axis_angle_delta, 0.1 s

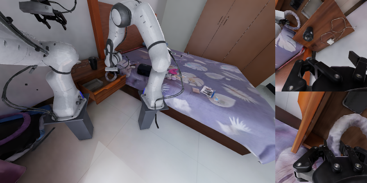R 462 -20 -58, 14 -20 -97, 29 95 -15, 37. L 350 365 397, 48 -2 -87, 0 100 -2, 88. Camera -507 3 538, 71 -25 -65, -22 -97 12

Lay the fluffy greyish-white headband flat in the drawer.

right position: -0.8 0.8 -0.3; rotation: 0.73 0.36 -0.59 7.9; gripper: 0.0
left gripper: 8.8
